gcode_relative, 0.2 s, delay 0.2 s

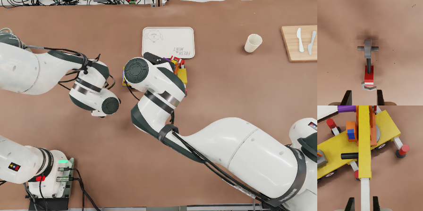R 293 26 230, 31 -13 -94, -45 -90 -2, 25. L 371 355 66, 53 46 -71, -67 74 -2, 34. Camera -86 10 1033, 35 1 -94, -1 -100 -1

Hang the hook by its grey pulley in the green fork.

T1 G91 G1 X0.1 Y-0.2 Z-0.4 A0.0 B0.0 C0.0 S25.6
T2 G91 G1 X0.3 Y0.1 Z-0.1 A0.0 B0.0 C0.0 S34.1
